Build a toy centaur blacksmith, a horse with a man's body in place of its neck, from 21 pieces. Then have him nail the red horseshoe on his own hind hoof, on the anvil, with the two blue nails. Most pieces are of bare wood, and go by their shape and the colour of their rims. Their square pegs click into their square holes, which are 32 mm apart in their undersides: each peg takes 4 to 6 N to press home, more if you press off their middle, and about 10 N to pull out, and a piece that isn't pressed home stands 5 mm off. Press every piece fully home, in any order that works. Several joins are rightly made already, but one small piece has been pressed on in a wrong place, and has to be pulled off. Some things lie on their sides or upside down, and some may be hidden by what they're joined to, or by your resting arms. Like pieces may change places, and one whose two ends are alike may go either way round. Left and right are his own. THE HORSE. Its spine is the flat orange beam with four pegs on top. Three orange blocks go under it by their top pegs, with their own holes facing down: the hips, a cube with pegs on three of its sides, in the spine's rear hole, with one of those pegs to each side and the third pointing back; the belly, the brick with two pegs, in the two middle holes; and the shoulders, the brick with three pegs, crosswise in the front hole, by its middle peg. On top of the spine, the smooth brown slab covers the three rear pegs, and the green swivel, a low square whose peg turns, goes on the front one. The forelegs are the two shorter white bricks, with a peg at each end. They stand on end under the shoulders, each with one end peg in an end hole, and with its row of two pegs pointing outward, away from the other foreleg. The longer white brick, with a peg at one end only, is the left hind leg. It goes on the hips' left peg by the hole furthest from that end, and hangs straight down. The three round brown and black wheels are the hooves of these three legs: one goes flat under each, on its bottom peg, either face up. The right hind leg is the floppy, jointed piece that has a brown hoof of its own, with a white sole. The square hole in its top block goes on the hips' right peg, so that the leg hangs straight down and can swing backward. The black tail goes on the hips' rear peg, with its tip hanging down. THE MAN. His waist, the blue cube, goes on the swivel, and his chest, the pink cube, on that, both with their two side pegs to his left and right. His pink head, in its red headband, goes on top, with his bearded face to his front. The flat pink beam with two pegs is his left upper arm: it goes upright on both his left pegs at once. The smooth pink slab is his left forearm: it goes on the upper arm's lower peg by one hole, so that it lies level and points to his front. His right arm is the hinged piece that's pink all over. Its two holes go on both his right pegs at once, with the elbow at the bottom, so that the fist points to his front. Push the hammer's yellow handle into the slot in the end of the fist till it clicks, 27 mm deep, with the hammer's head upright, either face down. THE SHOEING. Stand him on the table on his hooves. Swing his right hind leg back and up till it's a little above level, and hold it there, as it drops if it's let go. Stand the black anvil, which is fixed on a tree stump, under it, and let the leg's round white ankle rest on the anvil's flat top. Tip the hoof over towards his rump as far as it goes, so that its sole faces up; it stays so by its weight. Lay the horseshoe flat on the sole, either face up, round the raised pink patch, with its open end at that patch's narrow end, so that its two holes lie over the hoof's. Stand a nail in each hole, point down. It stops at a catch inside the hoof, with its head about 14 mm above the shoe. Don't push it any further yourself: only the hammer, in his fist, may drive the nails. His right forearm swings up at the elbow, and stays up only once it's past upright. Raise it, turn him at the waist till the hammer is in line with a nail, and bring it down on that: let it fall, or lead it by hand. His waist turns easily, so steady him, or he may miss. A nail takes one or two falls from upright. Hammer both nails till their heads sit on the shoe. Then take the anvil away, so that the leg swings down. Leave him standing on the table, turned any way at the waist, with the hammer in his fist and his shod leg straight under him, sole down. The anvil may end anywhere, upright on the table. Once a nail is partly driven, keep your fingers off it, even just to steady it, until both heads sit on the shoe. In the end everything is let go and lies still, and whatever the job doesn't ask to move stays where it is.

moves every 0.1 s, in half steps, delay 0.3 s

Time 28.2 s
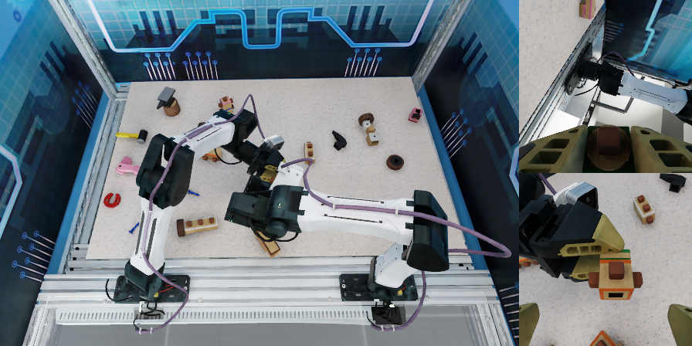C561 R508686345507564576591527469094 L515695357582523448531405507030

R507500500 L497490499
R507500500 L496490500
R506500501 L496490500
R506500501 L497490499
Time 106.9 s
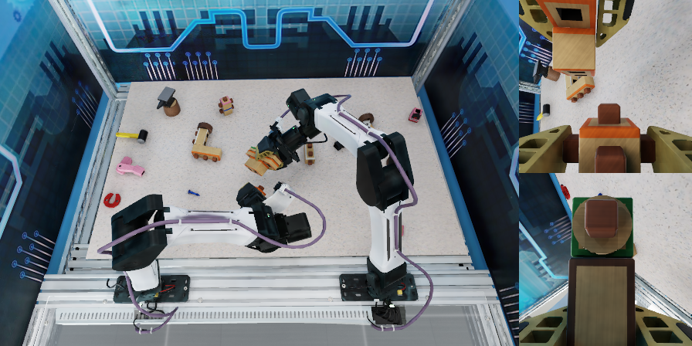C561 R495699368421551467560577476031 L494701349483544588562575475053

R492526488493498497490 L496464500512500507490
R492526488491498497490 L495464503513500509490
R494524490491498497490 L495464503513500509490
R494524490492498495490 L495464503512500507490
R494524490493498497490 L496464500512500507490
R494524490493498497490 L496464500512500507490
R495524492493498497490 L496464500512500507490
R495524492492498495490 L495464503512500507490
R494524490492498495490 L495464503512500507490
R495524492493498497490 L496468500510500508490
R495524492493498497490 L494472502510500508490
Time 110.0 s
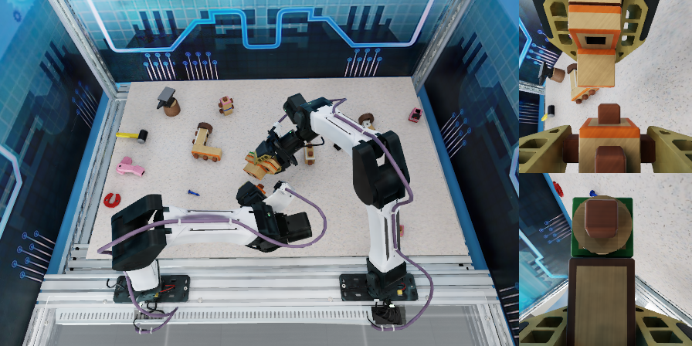C561 R494702367422551464561575475031 L494699349482542589561576477053

L496472498508502505490
L496474498508502505490
L496482498504500502490
L499490498503500501490
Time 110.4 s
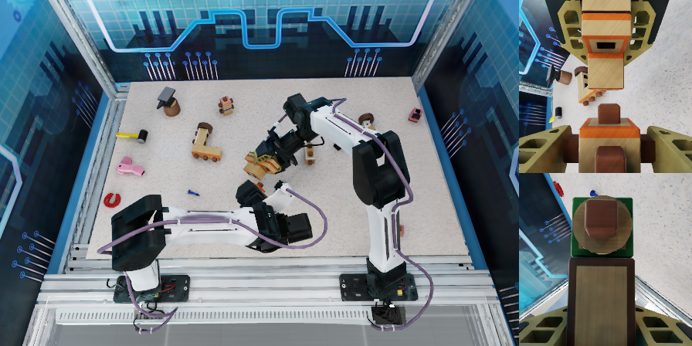C561 R494702367422551464561575475031 L493696349481539590559578479053

L499496498500500500490
L501498497
hold
hold
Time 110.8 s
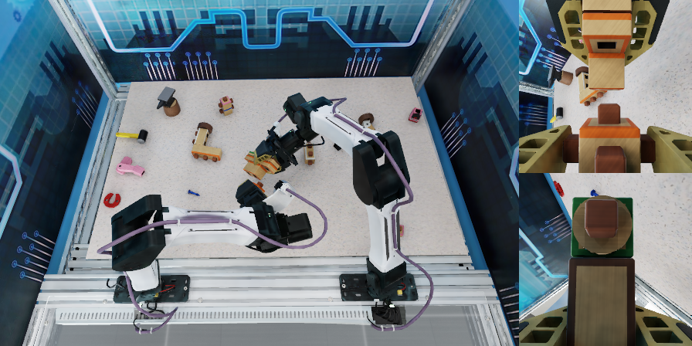C561 R494702367422551464561575475031 L493696349481538590558578479053

hold
hold
hold
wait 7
L505498511
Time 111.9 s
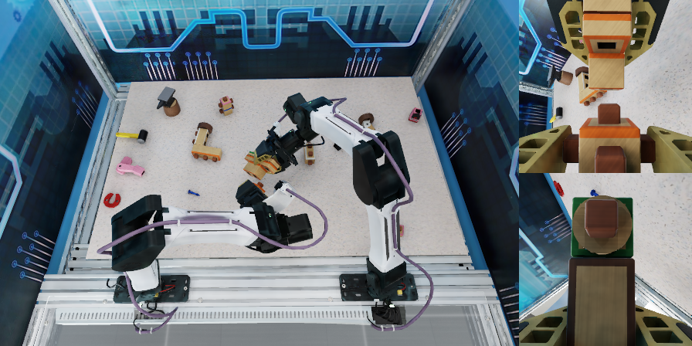C561 R494702367422551464561575475031 L493696349481538590559578479053

L509496521500502500490
L514494529
L520492535
L524492537
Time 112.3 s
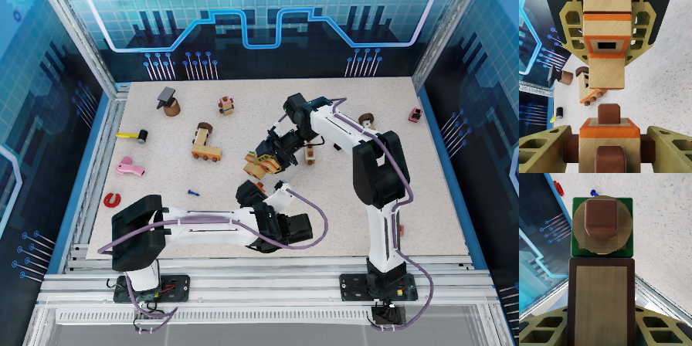C561 R494702367422551464561575475031 L494696349481538590558579479053

L524492534
L522496526
L515500526
L510504527
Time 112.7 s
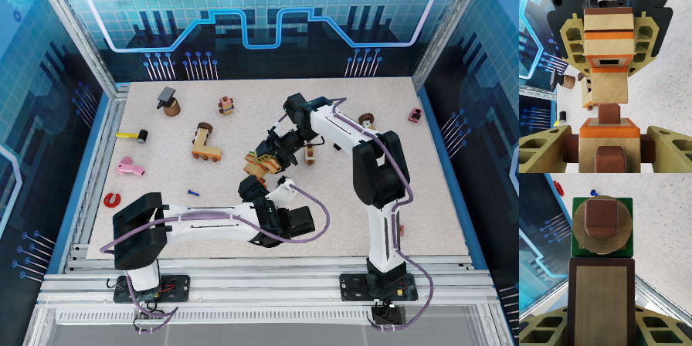C561 R494702367422551464561575475031 L495695352481538590556580478053

L506508527498502494490
L506508525498502494490
L507510522
L504510517
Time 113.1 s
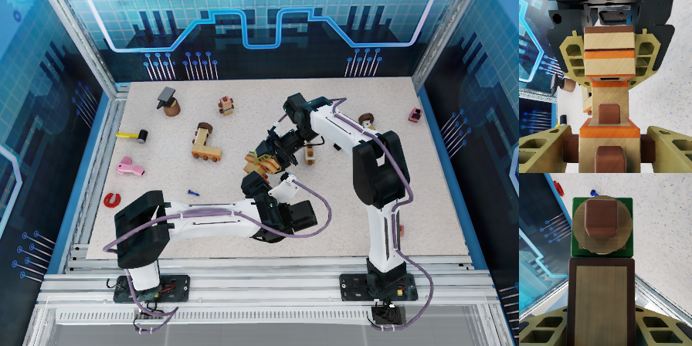C561 R494702367422551464561575475031 L496694355481538591556580478053

L501510513
L499510510
L498512508
L498512508
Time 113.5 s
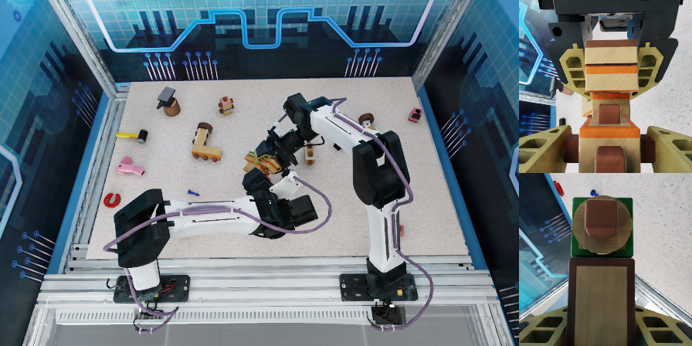C561 R494702367422551464561575475031 L497694357482538591556580478053

L498512508
L498512508
L498512508
L498512508
L497510507
L499506506
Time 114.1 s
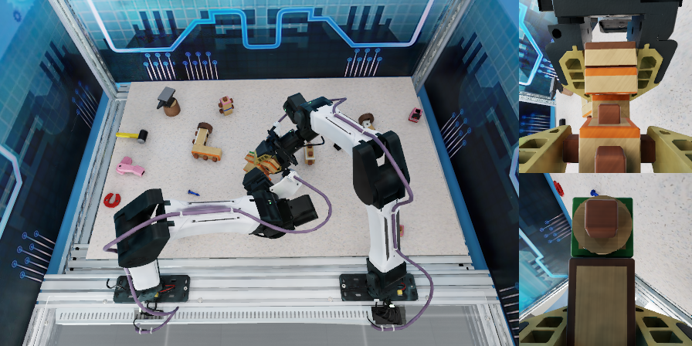C561 R494702367422551464561575475031 L498694357482538591556580478053

hold
hold
hold
hold
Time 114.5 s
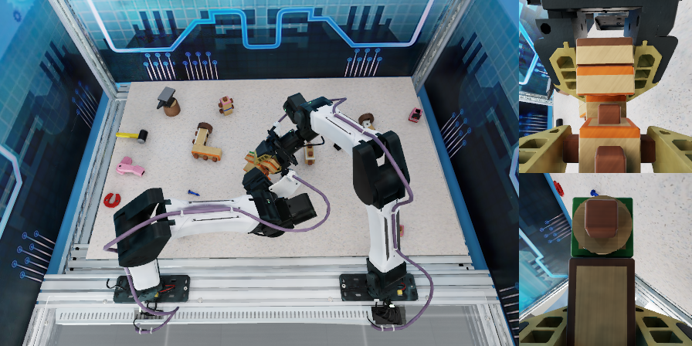C561 R494702367422551464561575475031 L497696358482539590557579477053

hold
L497496499
L499496498
L499496498
